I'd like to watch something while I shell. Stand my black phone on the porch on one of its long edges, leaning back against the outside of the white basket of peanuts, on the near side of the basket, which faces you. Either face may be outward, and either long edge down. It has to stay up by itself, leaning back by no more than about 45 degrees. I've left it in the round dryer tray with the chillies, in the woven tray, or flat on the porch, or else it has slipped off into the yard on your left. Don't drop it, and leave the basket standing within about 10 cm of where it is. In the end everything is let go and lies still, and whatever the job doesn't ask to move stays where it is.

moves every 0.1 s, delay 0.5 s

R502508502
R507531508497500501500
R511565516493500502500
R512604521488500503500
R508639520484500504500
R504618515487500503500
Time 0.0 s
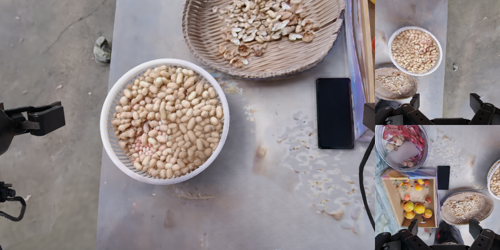C574 R556651291504587549400502505088 L421653296503588548400501503088

R494633507485500503500
R484639497485500502500
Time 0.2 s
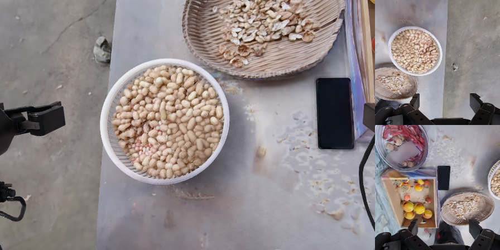C574 R557657293503588547400501505088 L421653296503588548400501503088

R484610494488500501500
R478612486487499500500
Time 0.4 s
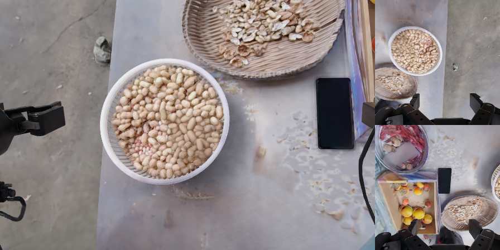C574 R558668295502590543400500505088 L421653296503588548400501503088

R475600480488499500500
R477583480490499500500
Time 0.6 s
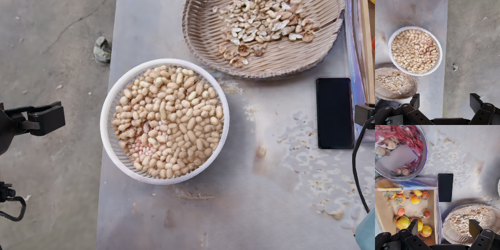C574 R559684297501593537400499505088 L421653296503588548400501503088

R483559484493500500500
R489536489496500500500
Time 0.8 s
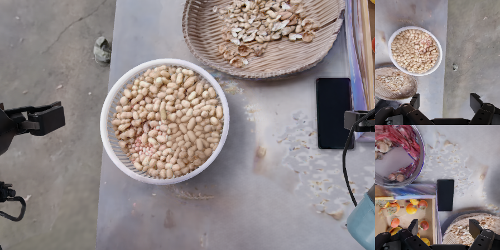C574 R557703297500595530400499505088 L421653296503588548400501503088

R494519494
R497509497
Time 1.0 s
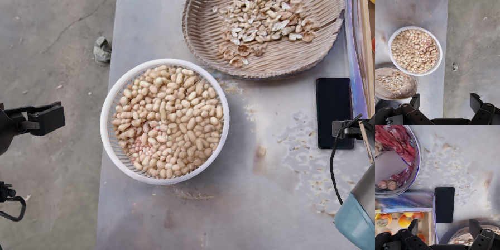C574 R555712295501596527400499504088 L421653296503588548400501503088

R499504498
R499502499
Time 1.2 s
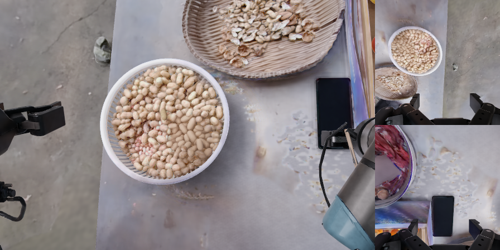C574 R552723293501598522400500504088 L421653296503588548400501503088

hold
hold
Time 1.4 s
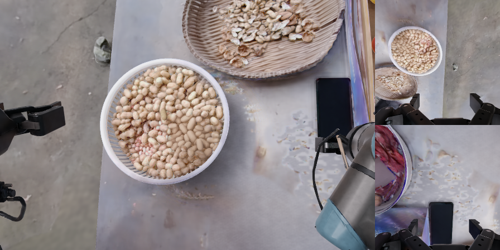C574 R551726292501598521400500504088 L421653296503588548400501503088

hold
hold
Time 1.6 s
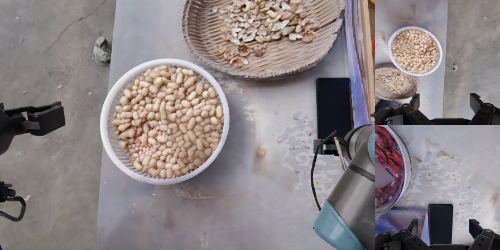C574 R551727291501598521400500504088 L421653296503588548400501503088

R501506503
R503522508
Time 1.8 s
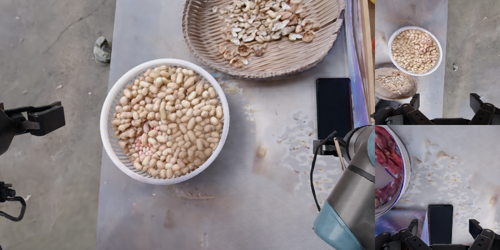C574 R550727291501598521400500504088 L421653296503588548400501503088

R505543514
R504564517
R502577516
R499578512
R497565507
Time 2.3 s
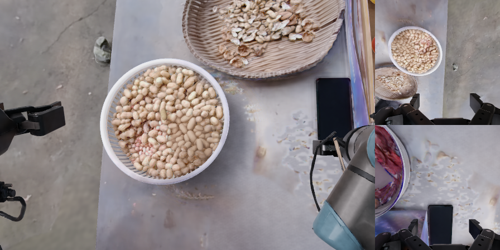C574 R551728292501598521400500504088 L421653296503588548400501503088

R497545503
R497527501
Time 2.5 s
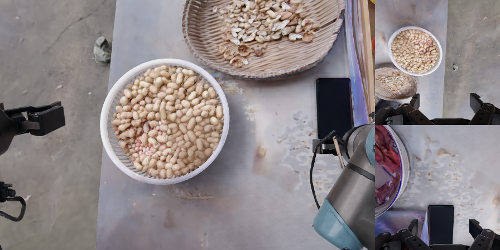C574 R551734294501598521400500504088 L421653296503588548400501503088

R498514501
R499507500
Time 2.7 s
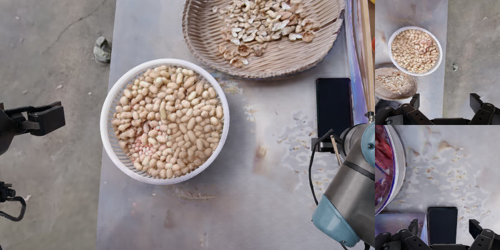C574 R551745296501598521400500504088 L421653296503588548400501503088

R500503500
hold
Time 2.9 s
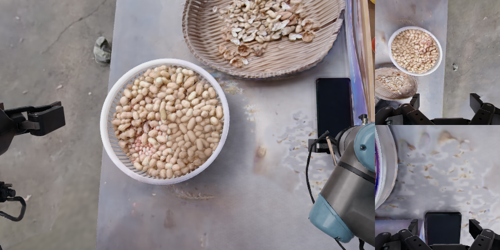C574 R551752296501598521400500504088 L421653296503588548400501503088

hold
hold
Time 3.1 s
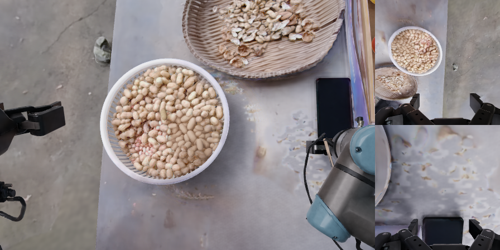C574 R551754297501598521400500504088 L421653296503588548400501503088

hold
R500500501
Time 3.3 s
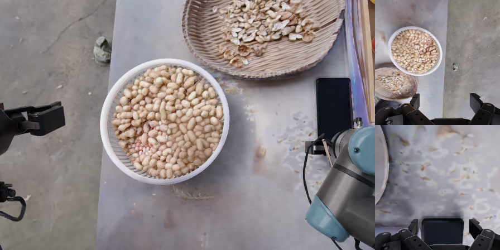C574 R551754297501598521400500504088 L421653296503588548400501503088

R500501501
R500502502
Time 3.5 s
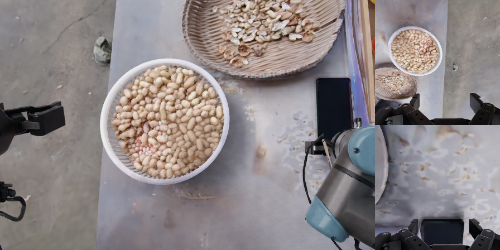C574 R551755297501598521400500504088 L421653296503588548400501503088

R500503502
R500503503
R500503503
R500503503
R500502502
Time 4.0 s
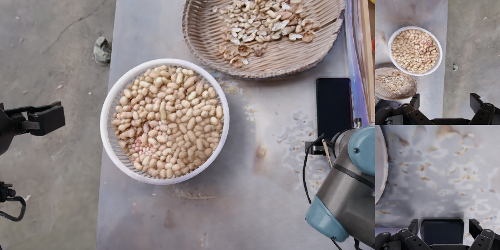C574 R551755296500598521400500504088 L421653296503588548400501503088

R500502502
R500503502
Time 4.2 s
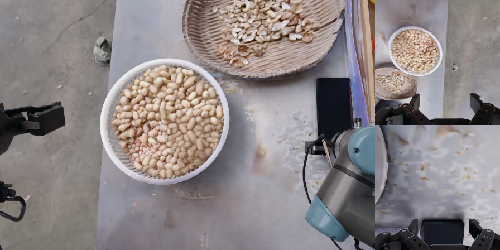C574 R551755297500598521400500504088 L421653296503588548400501503088

R500503502
R500504502
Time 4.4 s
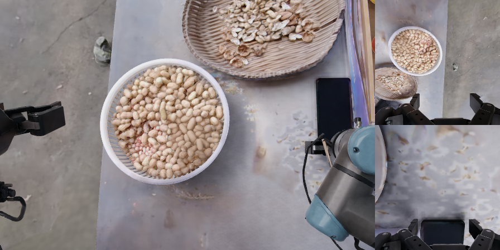C574 R551756297500598521400500504088 L421653296503588548400501503088

R500504502
R500504502
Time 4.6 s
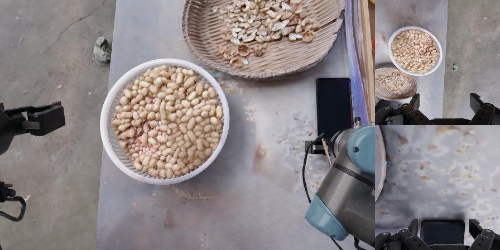C574 R551756297500598521400500504088 L421653296503588548400501503088

R500503501
R500502501
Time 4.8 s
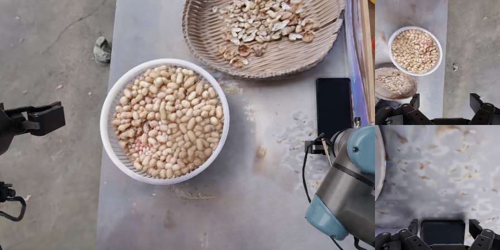C574 R551756297500598521400500504088 L421653296503588548400501503088

hold
hold
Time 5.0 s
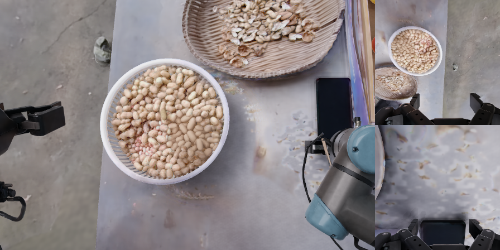C574 R551757297501598521400500504088 L421653296503588548400501503088

hold
hold
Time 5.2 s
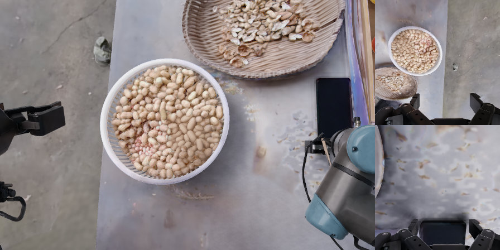C574 R551757298501598521400500504088 L421653296503588548400501503088

R500500500500499499460
R500500500500499499460
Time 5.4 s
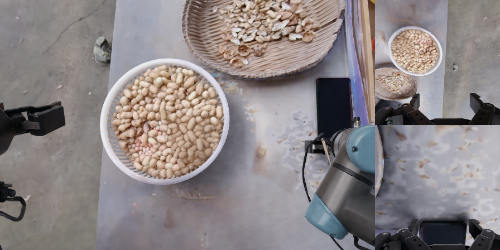C574 R551758298501598521400500504088 L421653296503588548400501503088

R500500500500499500460
hold
R500501500500500500460
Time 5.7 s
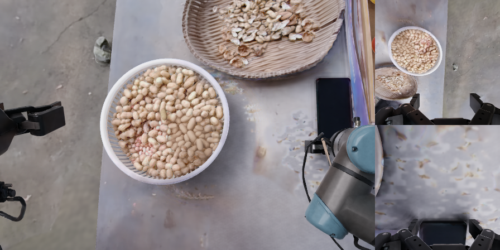C574 R551758298501598521400500504088 L421653296503588548400501503088

R500501500500500500460
R500500500500500500460
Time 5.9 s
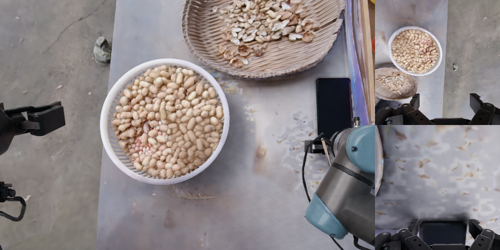C574 R551758298501598521400500504088 L421653296503588548400501503088

hold
hold
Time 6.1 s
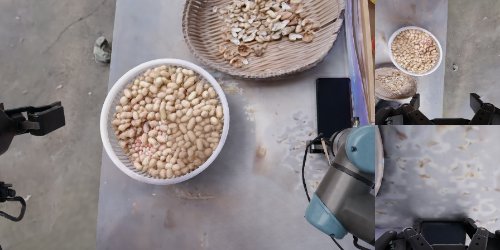C574 R551758298501598521400500503078 L421653296503588548400501503088

hold
hold
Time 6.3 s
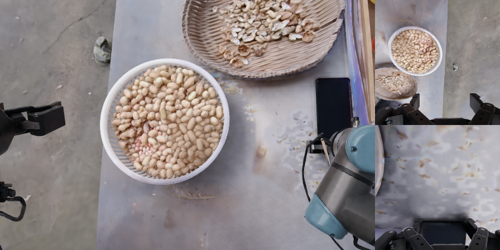C574 R551758298501598521400500503078 L421653296503588548400501503088

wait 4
R497500499
R495500499
R490500498
R486500497
R487500497
R486500497
R486499497
R487499497
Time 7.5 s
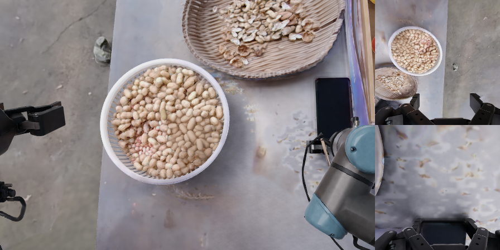C574 R550758298501598521400500503078 L421653296503588548400501503088

R487499497
R488499498
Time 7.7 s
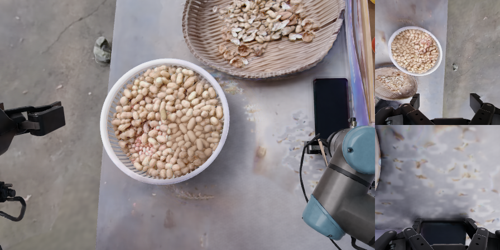C574 R548758297501598521400500503078 L421653296503588548400501503088

R488499498
R489499499
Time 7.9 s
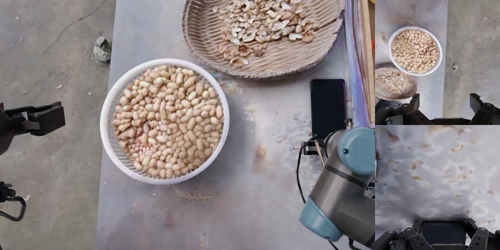C574 R547758297501598521400500503078 L421653296503588548400501503088

R490499499
R491499499
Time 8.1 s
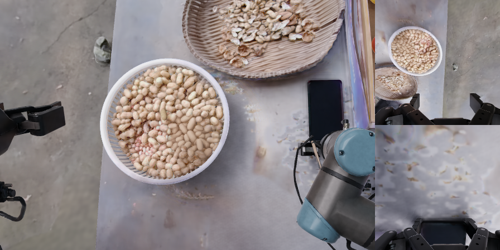C574 R545758296501598521400500503078 L421653296503588548400501503088

R492499499
R493499499
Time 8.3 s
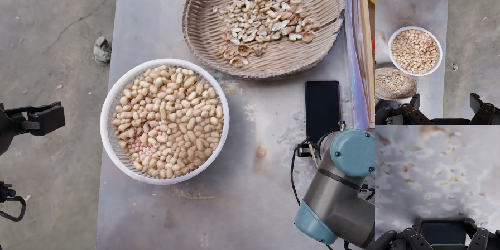C574 R544758296501598521400500503078 L421653296503588548400501503088

R494499499
R494499500
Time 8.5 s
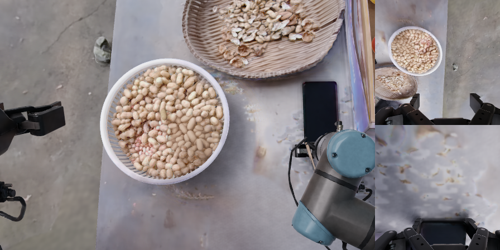C574 R542758296501598521400500503078 L421653296503588548400501503088

R495499500
R496499500
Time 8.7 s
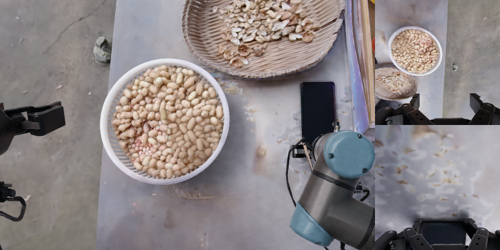C574 R541758296501598521400500503078 L421653296503588548400501503088

R496499500
R496499500
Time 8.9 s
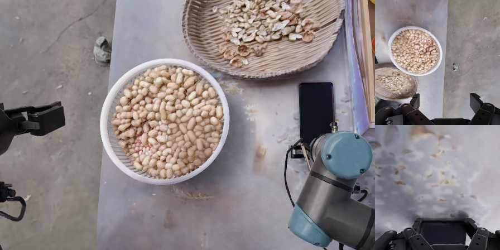C574 R540758295501598521400500503078 L421653296503588548400501503088

R496499500
R497499500
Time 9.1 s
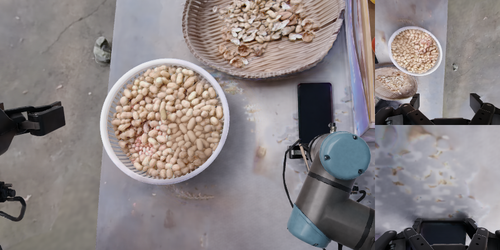C574 R540758295501598521400500503078 L421653296503588548400501503088

R497499500
R497499500
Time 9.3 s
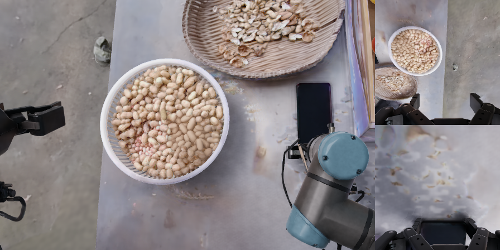C574 R539758295501598521400500503078 L421653296503588548400501503088

R497499500
R497499500
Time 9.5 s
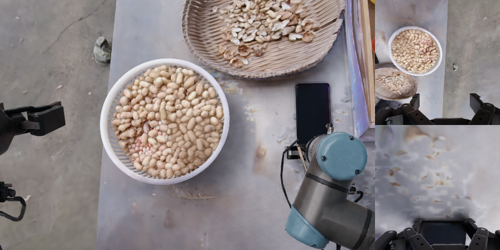C574 R539758295501598521400500503078 L421653296503588548400501503088

R497500500
R498500500
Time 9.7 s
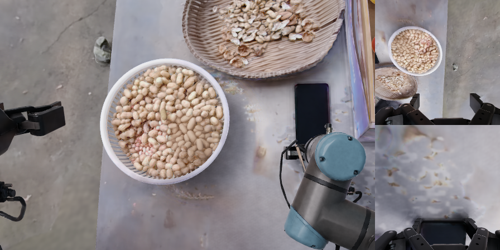C574 R538758295501598521400500503078 L421653296503588548400501503088

hold
hold
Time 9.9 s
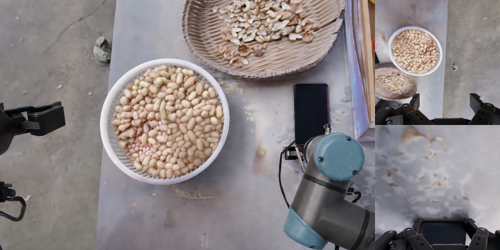C574 R538758295501598521400500503078 L421653296503588548400501503088

hold
hold
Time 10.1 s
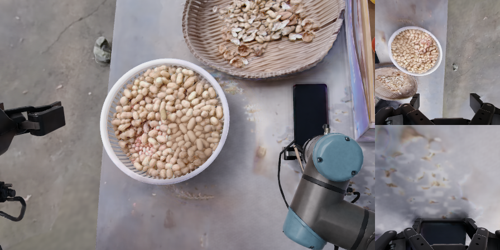C574 R537758295501598521400500503078 L421653296503588548400501503088

R500500501500501500514
R500500501500500500510
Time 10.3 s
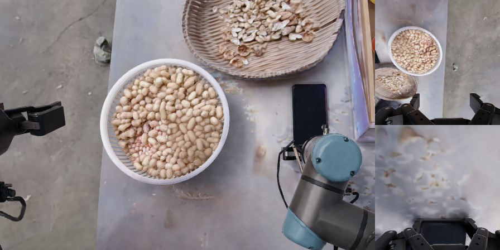C574 R537758295501598521400500503078 L421653296503588548400501503088

R500500500500500500510
R500499501500500500510
R500499501500500500510
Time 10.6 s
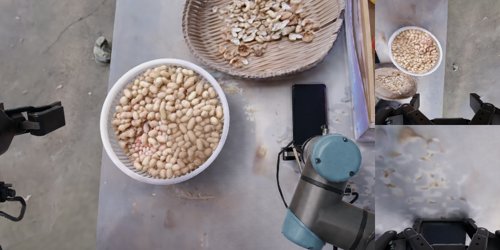C574 R537758295501598521400500503078 L421653296503588548400501503088

hold
hold
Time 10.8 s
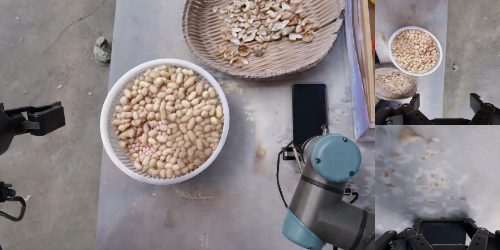C574 R537758295501598521400500503078 L421653296503588548400501503088

hold
hold
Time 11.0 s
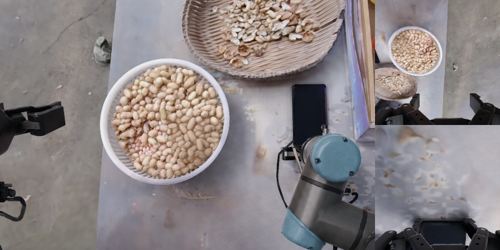C574 R537758295501598521400500503088 L421653296503588548400501503088

hold
hold
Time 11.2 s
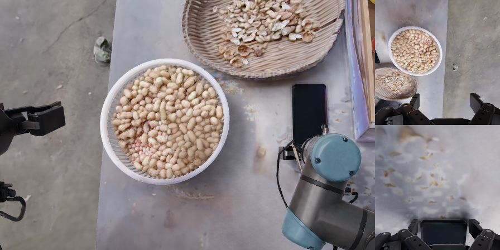C574 R537758295501598521400500503088 L421653296503588548400501503088

hold
hold
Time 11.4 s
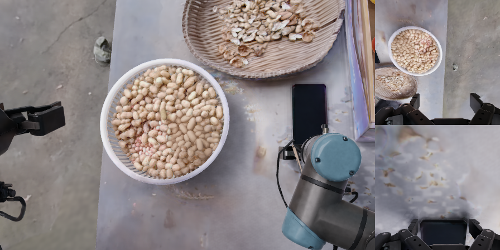C574 R537757295501598521400500503088 L421653296503588548400501503088

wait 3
R501500504498500500500
R503500516495500501500
R505499531490500501500
R505497545486500502500
R503494554483500501500
R501492554483500501500
R499493545486500500500
R499495531490500500500
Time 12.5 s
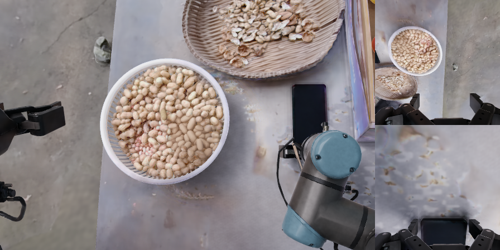C574 R537757297501598519400500503088 L421653296503588548400501503088

R499497518494500500500
R499499509496500500500
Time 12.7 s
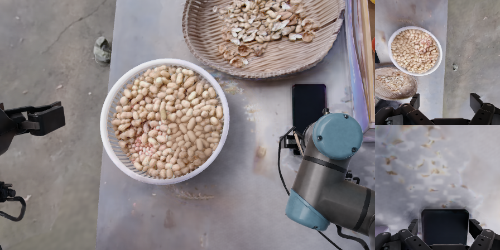C574 R538757303500599513400500503088 L421653296503588548400501503088

R499499504
R500500502
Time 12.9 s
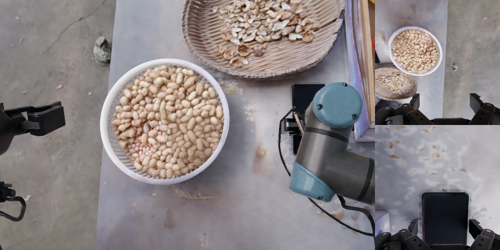C574 R538756309500600505400500504088 L421653296503588548400501503088

hold
hold
